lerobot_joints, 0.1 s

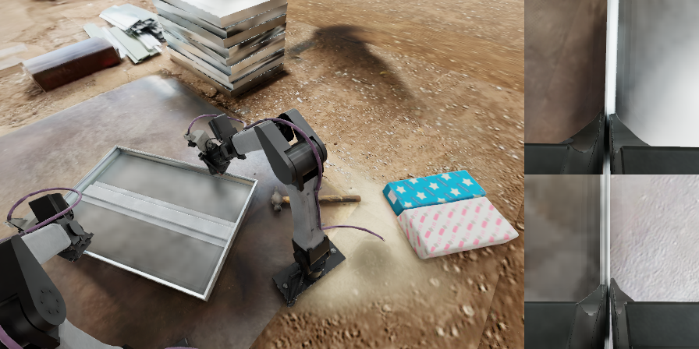R joints 4 110 67 -8 -23 -26, 451 -147 44, 56 43 -71, 62 -79 1, 2. L joints 4 104 57 -9 -22 -28, 402 304 33, 51 41 -76, 62 -78 0, 2. Camera -115 9 714, 53 -35 -78, -55 -84 0
{"right_j1.pos": 3.7, "right_j2.pos": 110.3, "right_j3.pos": 67.1, "right_j4.pos": -7.5, "right_j5.pos": -22.8, "right_j6.pos": -26.1, "right_grip.pos": 2, "left_j1.pos": 3.5, "left_j2.pos": 103.5, "left_j3.pos": 57.4, "left_j4.pos": -8.9, "left_j5.pos": -22.1, "left_j6.pos": -28.0, "left_grip.pos": 3}

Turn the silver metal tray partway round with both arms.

{"right_j1.pos": 8.2, "right_j2.pos": 96.9, "right_j3.pos": 50.9, "right_j4.pos": 0.3, "right_j5.pos": -11.2, "right_j6.pos": -10.3, "right_grip.pos": 0, "left_j1.pos": 5.4, "left_j2.pos": 109.1, "left_j3.pos": 68.0, "left_j4.pos": -5.2, "left_j5.pos": -12.5, "left_j6.pos": -12.6, "left_grip.pos": 0}
